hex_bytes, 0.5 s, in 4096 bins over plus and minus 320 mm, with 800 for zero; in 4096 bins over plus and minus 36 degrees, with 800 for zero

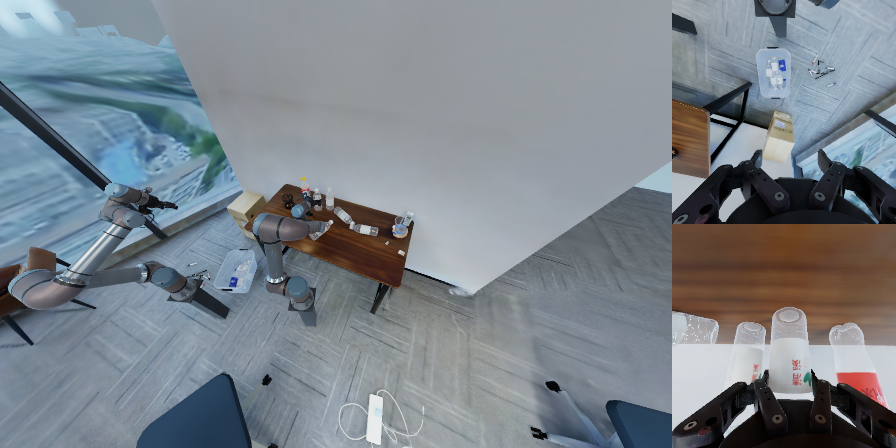R -148 1014 1128, 37 39 85, -92 -1 40, 60. L -1076 863 875, 4 88 48, -100 1 6, 87. Camera 1125, 0 76 65, 100 0 0

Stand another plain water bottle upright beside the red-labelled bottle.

80D8008068048187F30F280080080080080080000B
